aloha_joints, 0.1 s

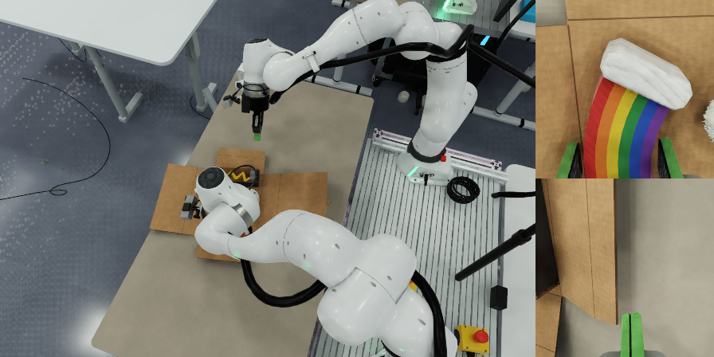R joints -20 28 36 -101 13 121 -6, 607 -197 73, -10 41 -91, 20 -88 -42, 0. L joints -19 23 -4 -104 0 127 -33, 591 156 23, 0 0 -100, 22 -98 0, 53. Camera 305 570 1169, 16 -48 -86, -95 -32 0
[-0.324, 0.400, -0.075, -1.824, 0.008, 2.224, -0.583, 0.59, -0.358, 0.481, 0.626, -1.768, 0.218, 2.120, -0.097, 0.00]

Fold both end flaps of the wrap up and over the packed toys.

[-0.322, 0.347, -0.076, -1.810, 0.002, 2.156, -0.581, 0.59, -0.357, 0.481, 0.626, -1.768, 0.218, 2.120, -0.097, 0.00]
